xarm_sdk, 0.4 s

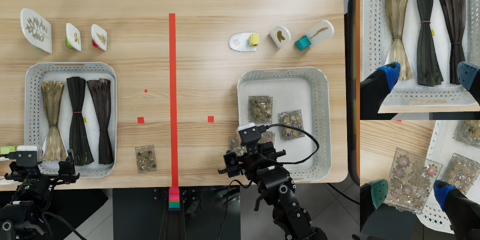R 216 -184 122, 24 11 -96, 26 -97 -5, 54. L 226 295 153, 57 -2 -82, -2 -100 1, 70. Camera 302 -13 855, 0 -1 -100, -3 -100 1
right.set_servo_cartesian([216.0, -184.5, 122.1, -177.3, -15.0, 14.1])
right.set_gripper_position(483)
left.set_servo_cartesian([225.8, 295.1, 153.5, 179.5, -35.0, -1.0])
left.set_gripper_position(624)

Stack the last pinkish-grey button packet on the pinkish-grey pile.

right.set_servo_cartesian([221.4, -246.4, 97.8, -177.0, -14.0, 12.1])
right.set_gripper_position(130)
left.set_servo_cartesian([225.7, 295.2, 153.4, 179.5, -34.9, -0.9])
